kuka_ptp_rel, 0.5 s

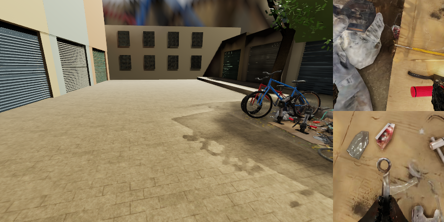R joints 28 129 109 -36 7 24, 509 27 85, 54 16 -83, 8 -99 -14, 8. L joints 11 78 100 -85 6 12, 279 269 303, 46 -1 -89, -4 -100 -1, 94. Camera -2946 -2132 1131, 22 93 -28, 97 -23 0

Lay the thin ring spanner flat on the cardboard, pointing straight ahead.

R: PTP_REL {A1 2.75, A2 11.86, A3 9.53, A4 1.24, A5 0.94, A6 4.46}
R: GRIP(0.0)
